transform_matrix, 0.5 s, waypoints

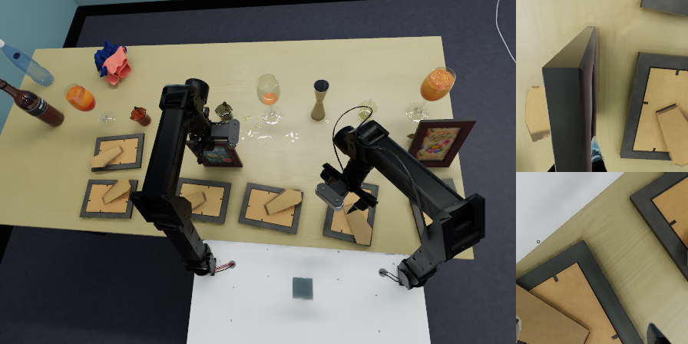R 184 -97 120, -47 28 -84, 70 70 -16, 74. L 342 276 163, -2 -1 -100, -100 2 2, 13. Camera -14 11 943, 33 14 -93, 5 -99 -13
right matrix: -0.537 0.699 -0.471 0.184 0.659 0.697 0.282 -0.097 0.526 -0.159 -0.836 0.120; gripper: 0.074
left matrix: -0.016 -1.000 -0.016 0.342 -1.000 0.016 -0.010 0.276 0.010 0.016 -1.000 0.163; gripper: 0.013

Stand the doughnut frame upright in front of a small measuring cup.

right matrix: -0.824 0.410 -0.390 0.172 0.393 0.911 0.126 -0.118 0.407 -0.050 -0.912 0.115
left matrix: -0.016 -0.998 -0.054 0.337 -1.000 0.016 0.005 0.280 -0.004 0.054 -0.999 0.159; gripper: 0.000
